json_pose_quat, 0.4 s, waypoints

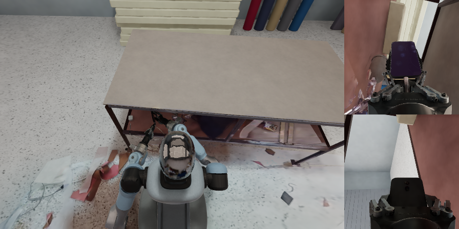R 546 162 162, 64 73 -25, -14 -20 -97, 75. L 441 142 180, 92 -38 -1, 9 19 98, 9. Camera -172 29 1271, 54 -2 -84, -1 -100 1
{"right": {"position": [0.546, 0.162, 0.162], "rotation": [0.571, -0.744, 0.268, -0.222], "gripper": 0.075}, "left": {"position": [0.441, 0.142, 0.180], "rotation": [0.623, 0.547, 0.455, 0.326], "gripper": 0.009}}

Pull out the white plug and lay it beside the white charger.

{"right": {"position": [0.546, 0.162, 0.163], "rotation": [0.572, -0.743, 0.268, -0.223], "gripper": 0.033}, "left": {"position": [0.434, 0.139, 0.181], "rotation": [0.623, 0.547, 0.454, 0.326], "gripper": 0.000}}
